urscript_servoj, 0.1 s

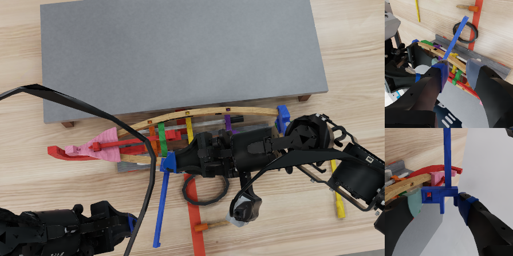R joints 32 34 -59 82 -68 -8 54, 253 26 169, 2 90 -43, -10 43 90, 40. L joints -23 -74 57 119 63 -13 -40, 173 96 191, 6 -67 -74, -3 74 -67, 19. Camera 130 14 824, 26 -3 -97, -12 -99 0
servoj([0.5542, 0.6020, -1.0362, 1.4251, -1.1870, -0.1408, 0.9461]) # right
rq_move(152) # right
servoj([-0.4087, -1.2939, 0.9894, 2.0683, 1.1045, -0.2195, -0.7032]) # left
rq_move(205) # left

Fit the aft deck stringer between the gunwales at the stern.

servoj([0.6624, 0.5460, -1.0956, 1.4331, -1.2497, -0.0481, 1.0437]) # right
rq_move(184) # right
servoj([-0.4120, -1.2939, 0.9915, 2.0691, 1.1045, -0.2195, -0.7050]) # left
rq_move(204) # left
